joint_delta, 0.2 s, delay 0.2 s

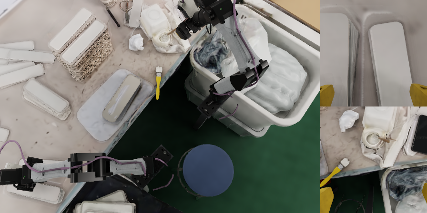R joints -13 76 97 -83 -5 -12, 273 -277 320, 48 -1 -88, 0 -100 2, 94. L joints 49 127 101 -38 5 14, 358 621 78, 36 27 -89, 56 -83 -3, 81. Camera -66 243 1260, 19 -19 -96, -72 -70 0

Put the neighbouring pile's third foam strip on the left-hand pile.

L431493486491427388503
